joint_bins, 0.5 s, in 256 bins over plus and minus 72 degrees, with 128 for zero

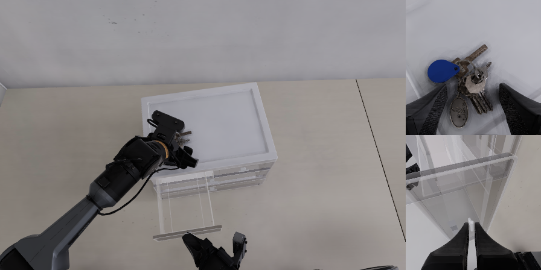R joints 107 79 -22 71 -56 66, 126 5 185, 68 68 -29, -35 -5 -93, 7. L joints -44 97 -89 9 59 -19, 348 40 244, 45 -19 -87, -42 -91 -1, 67. Camera 55 -40 940, 43 1 -90, -2 -100 -2

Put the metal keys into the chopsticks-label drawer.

139 129 127 137 122 126 0 128 128 128 127 127 129 0
